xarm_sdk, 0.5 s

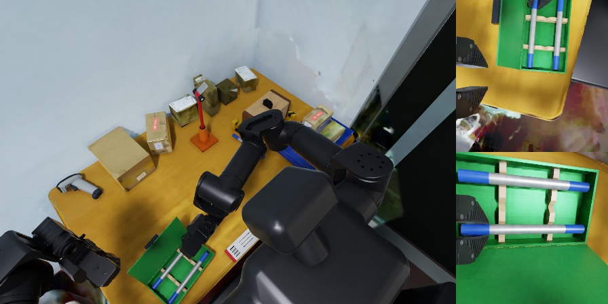R 299 128 36, 18 38 -91, 95 17 26, 16. L 335 350 220, -8 -2 -100, -25 97 0, 27. Camera 21 188 1002, 41 -38 -83, -68 -73 0
right.set_servo_cartesian([299.1, 128.4, 35.8, 164.1, -19.3, 105.6])
right.set_gripper_position(126)
left.set_servo_cartesian([335.3, 350.2, 220.2, -179.9, -4.8, -165.4])
left.set_gripper_position(211)

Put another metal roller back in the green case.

right.set_servo_cartesian([298.5, 128.0, 33.9, 164.2, -19.3, 105.5])
right.set_gripper_position(0)
left.set_servo_cartesian([335.3, 350.2, 220.3, -179.8, -4.8, -165.4])
